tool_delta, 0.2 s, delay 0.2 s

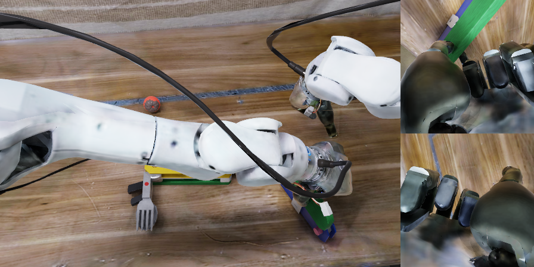R 259 736 542, 58 81 -4, 35 -30 -89, 62, tips -18 -124 248, -16 -198 249, 5 -144 145, 30 -140 147, 46 -147 132. L 216 757 382, -14 96 25, 90 2 44, 13, tips -43 152 230, -42 176 229, -22 150 141, 1 149 140, 15 160 128. Camera 881, 0 82 57, 100 0 0

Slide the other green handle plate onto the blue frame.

R500500500500500500503t500500500i500500500l500500500 L492502514500499499487i500500500
